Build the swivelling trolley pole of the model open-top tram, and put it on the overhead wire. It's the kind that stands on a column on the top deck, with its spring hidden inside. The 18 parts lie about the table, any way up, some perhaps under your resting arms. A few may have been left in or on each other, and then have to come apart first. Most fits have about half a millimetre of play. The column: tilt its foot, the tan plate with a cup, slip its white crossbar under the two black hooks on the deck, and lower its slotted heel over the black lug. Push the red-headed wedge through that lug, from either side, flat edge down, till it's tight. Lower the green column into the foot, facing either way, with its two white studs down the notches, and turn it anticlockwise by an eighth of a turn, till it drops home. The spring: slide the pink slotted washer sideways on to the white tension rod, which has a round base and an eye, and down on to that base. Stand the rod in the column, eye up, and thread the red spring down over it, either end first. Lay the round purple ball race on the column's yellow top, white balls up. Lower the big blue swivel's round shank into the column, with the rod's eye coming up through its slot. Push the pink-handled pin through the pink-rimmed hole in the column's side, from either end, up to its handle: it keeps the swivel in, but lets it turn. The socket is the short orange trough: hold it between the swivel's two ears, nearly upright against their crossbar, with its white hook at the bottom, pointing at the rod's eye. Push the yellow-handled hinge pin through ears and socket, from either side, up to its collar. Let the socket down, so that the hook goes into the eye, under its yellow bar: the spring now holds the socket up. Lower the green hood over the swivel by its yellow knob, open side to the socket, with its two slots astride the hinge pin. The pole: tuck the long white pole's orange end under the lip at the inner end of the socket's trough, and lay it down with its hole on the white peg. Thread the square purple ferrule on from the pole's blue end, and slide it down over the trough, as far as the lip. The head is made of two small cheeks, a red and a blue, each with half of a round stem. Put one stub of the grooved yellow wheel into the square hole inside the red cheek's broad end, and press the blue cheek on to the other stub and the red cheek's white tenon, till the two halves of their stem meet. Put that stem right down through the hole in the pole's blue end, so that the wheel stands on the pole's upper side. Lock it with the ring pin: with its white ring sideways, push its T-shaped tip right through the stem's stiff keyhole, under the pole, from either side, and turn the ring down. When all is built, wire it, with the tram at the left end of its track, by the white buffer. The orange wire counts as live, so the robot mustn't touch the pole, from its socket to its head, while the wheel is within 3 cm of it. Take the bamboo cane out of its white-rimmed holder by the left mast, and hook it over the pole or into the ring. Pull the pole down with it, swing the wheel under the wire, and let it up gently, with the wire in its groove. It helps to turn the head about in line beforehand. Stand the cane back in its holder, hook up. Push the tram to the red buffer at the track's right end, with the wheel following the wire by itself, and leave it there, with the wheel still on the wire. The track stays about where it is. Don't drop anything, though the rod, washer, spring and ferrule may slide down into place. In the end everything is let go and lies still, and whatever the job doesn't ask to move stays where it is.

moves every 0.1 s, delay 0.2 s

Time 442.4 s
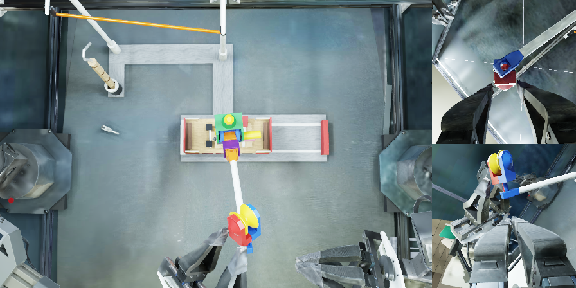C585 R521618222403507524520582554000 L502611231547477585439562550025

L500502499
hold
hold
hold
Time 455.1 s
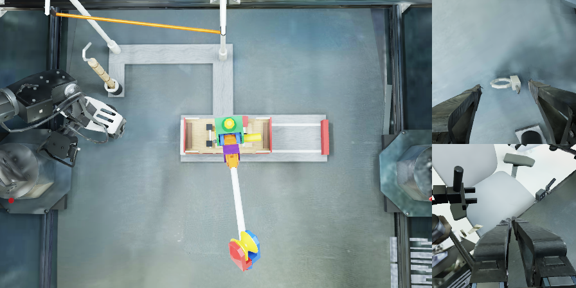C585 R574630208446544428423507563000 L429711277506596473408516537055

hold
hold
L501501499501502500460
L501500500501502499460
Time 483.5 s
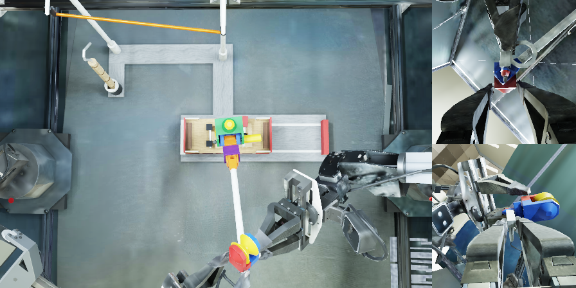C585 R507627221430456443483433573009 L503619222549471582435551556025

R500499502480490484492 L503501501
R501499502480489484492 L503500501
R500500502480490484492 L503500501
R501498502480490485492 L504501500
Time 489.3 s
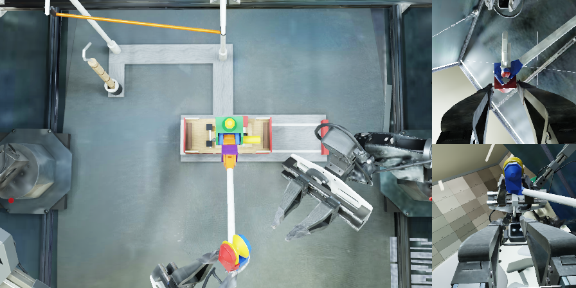C585 R518633229427462443432546557019 L498619223559470575445552565025

R491488516535511522500 L474500504501517498490
R490492516535511522506 L474501504501517498490
R490495515535510522506 L474502504501517498490
R490498514536509520509 L474502504500517497490
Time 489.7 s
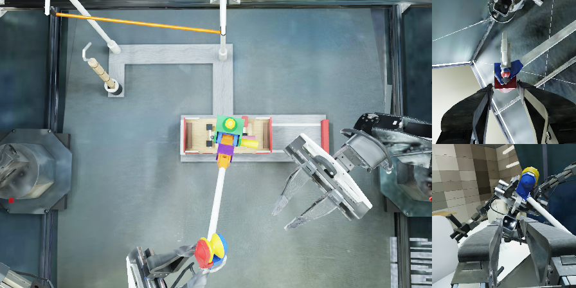C585 R517630234428470438434501575021 L490619224572468562460554574025

R490500514537509519506 L475502505500517497490
R489502517537509518509 L476503505501517498490
R490502517538509517506 L476503506501517498490
R490500521538509517509 L476504507501518498490
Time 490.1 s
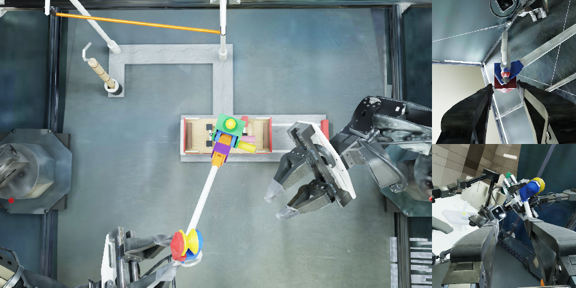C585 R515630238427481434449451571031 L482619227581465547477555580025

R490501523538508516506 L477504507501517498490
R490501526538507516509 L478504509501517497490
R490500528539507516506 L479504510501517497490
R491497531539506516509 L480505510501517498490
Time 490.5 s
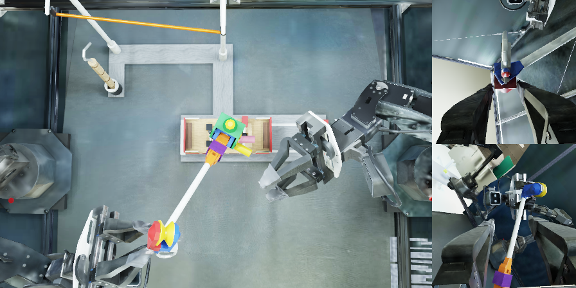C585 R512632244423497436468415542041 L474620230588463530495557582025

R493496533539505516506 L480505511501517498490
R495493534539504515509 L481505511501517498490
R496492534539503514507 L482506510501517499490
R498490532540501514505 L485506509502515499490
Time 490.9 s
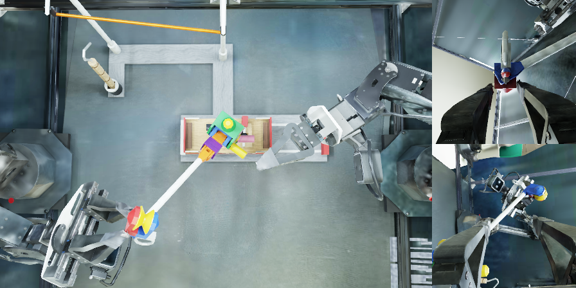C585 R510633254419512442488401497051 L467620235591460513514558580025

R498489532540500513500 L487506507502514499490
R500489531540498513500 L492505502502508500490
R501488530541497513500 L497506497503504501490
R502491530541497512500 L500506494502503501490
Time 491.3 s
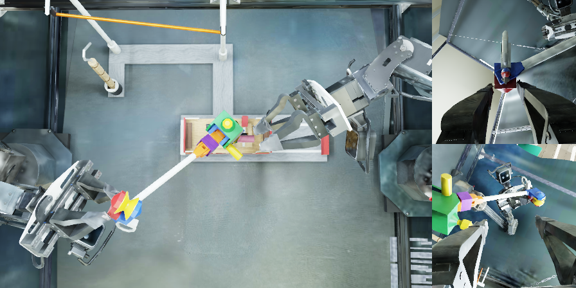C585 R510632264416524451504414450057 L462620240591458499528558576025

R502493530541497512500 L500505495
R501495533541497512500 L500504496
R499496536541497511500 L500503496
R496498538536498510500 L501504496
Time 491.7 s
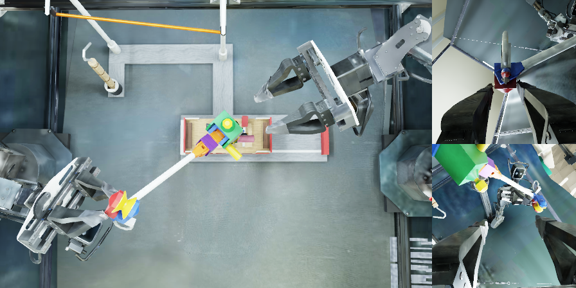C585 R512632273415534461519450415057 L461620240591458496529557577025

R492501538532498508500 L501502497
R493500526519500505500 L501502498
R495498515509501503500 L501502499
R496497507503500501500
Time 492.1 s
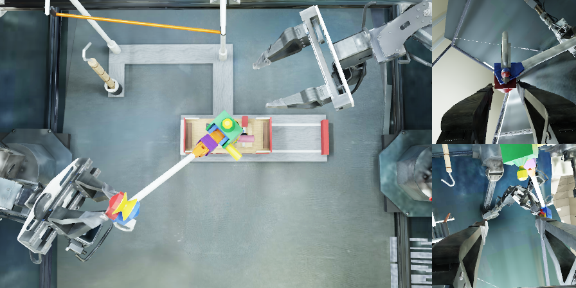C585 R511633284412539472526491404057 L461621240591458496530557577025

R496497505
R497496504
R497496504
R498497503
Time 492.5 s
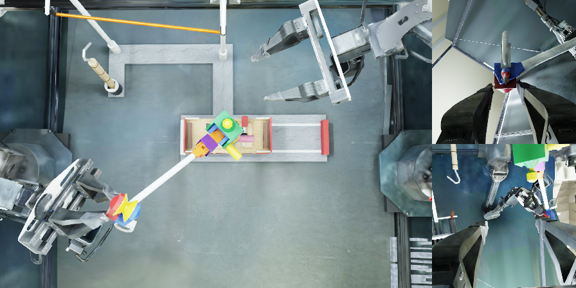C585 R511633286412540474527495404057 L461621239591458495530557577025

R499498502
hold
hold
hold
